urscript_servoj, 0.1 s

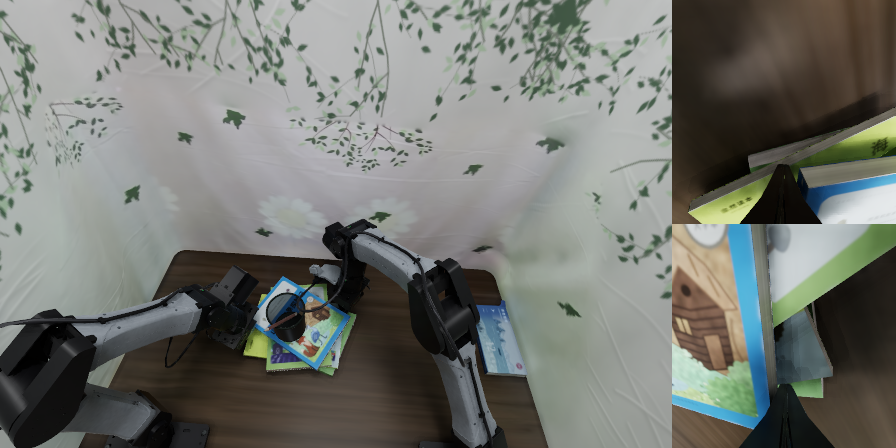R joints 37 128 107 -75 -12 -24, 302 -49 58, -22 10 -97, 84 -49 -24, 0. L joints -30 81 40 -31 -1 -96, 243 185 37, 28 -14 -95, 88 -37 31, 0. Camera -112 -33 826, 68 2 -73, 6 -100 3
servoj([0.6406, 2.2399, 1.8642, -1.3172, -0.2156, -0.4173]) # right
rq_move(255) # right
servoj([-0.5159, 1.4055, 0.7006, -0.5444, -0.0116, -1.6823]) # left
rq_move(255) # left

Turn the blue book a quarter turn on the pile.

servoj([0.6446, 2.1306, 1.6957, -1.2104, -0.2716, -0.2017]) # right
servoj([-0.4433, 1.5113, 0.8716, -0.6175, 0.0948, -1.4946]) # left
